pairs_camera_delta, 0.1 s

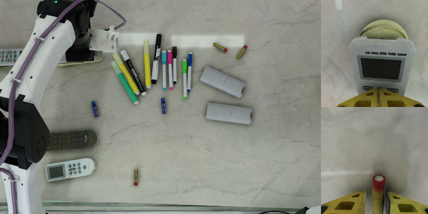R 472 -19 847, 1 21 98, 100 7 -2, 17. L -216 -154 844, -19 9 98, 10 99 -7, 0. Camera 847, -1 -20 -98

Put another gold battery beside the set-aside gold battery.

R: position x=+0 y=-4 z=-14 rotation rx=+0.8 ry=+0.2 rz=+0.0 grip=-12 | L: position x=-1 y=+13 z=+20 rotation rx=-3.7 ry=+0.1 rz=+0.0
